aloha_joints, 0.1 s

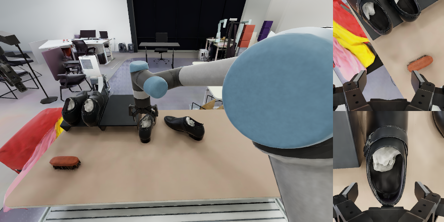R joints -146 -53 75 -112 -90 37, 523 105 117, 0 0 -100, -5 -100 0, 85. L joints -179 -101 100 -98 -91 32, 443 542 359, 15 -1 -99, -51 -86 -6, 66. Camera -21 10 573, 81 -3 -59, -3 -100 1
[-3.124, -1.768, 1.752, -1.703, -1.588, 0.556, 0.78, -2.555, -0.932, 1.305, -1.947, -1.568, 0.641, 1.00]

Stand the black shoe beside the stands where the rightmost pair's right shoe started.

[-3.124, -1.768, 1.752, -1.703, -1.588, 0.556, 0.78, -2.556, -0.903, 1.332, -1.997, -1.569, 0.640, 1.00]
